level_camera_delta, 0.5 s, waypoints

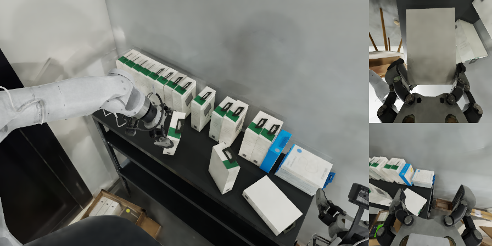R 380 564 215, 43 29 86, 89 1 -45, 120. L -39 660 491, 59 80 6, 20 -22 95, 110. Camera 812, 0 78 62, 100 0 0

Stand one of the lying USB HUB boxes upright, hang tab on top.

L508514525481479486475
